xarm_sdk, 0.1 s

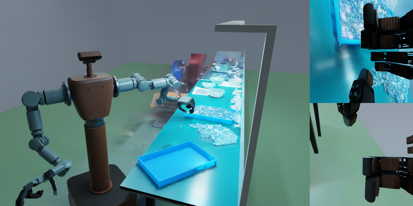R 473 -443 -15, 67 24 -70, -23 97 11, 144, tips -79 -43 124, -125 -204 92, -101 -217 86, -14 -82 62, 5 -92 53. L 144 797 79, 9 9 -99, 67 73 12, 14, tips -69 84 98, -72 115 108, -44 109 98, -12 83 61, 8 92 53. Base. Camera 1593 -466 863, -80 50 -34, 53 85 0
right.set_servo_cartesian([472.8, -443.2, -15.4, 171.2, 44.9, -172.7])
right.set_gripper_position(847)
right.move_thumb(-78.7, -42.8, 123.6)
right.move_index(-125.3, -203.6, 91.9)
right.move_middle(-100.7, -217.4, 86.1)
right.move_ring(-14.2, -81.6, 61.6)
right.move_little(5.4, -91.9, 52.7)
left.set_servo_cartesian([143.8, 796.5, 79.4, 172.8, 0.5, 137.5])
left.set_gripper_position(80)
left.move_thumb(-68.9, 83.6, 97.8)
left.move_index(-72.2, 115.1, 108.3)
left.move_middle(-43.6, 109.1, 98.5)
left.move_ring(-12.1, 82.5, 61.4)
left.move_little(8.2, 91.9, 53.4)
base.move(0.0, 0.0, 0.0)

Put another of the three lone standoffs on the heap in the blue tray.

right.set_servo_cartesian([472.9, -443.1, -15.2, 171.1, 44.9, -172.7])
right.set_gripper_position(844)
right.move_thumb(-78.5, -42.7, 123.6)
right.move_index(-125.5, -203.8, 91.5)
right.move_middle(-100.7, -217.5, 86.0)
left.set_servo_cartesian([140.7, 845.6, 80.9, 173.2, 0.4, 145.2])
left.set_gripper_position(65)
left.move_thumb(-69.2, 83.7, 97.9)
left.move_index(-72.3, 115.3, 108.4)
left.move_middle(-43.6, 109.2, 98.5)
left.move_ring(-12.1, 82.4, 61.0)
left.move_little(8.2, 91.7, 52.8)
base.move(-0.1, 0.0, 0.0)
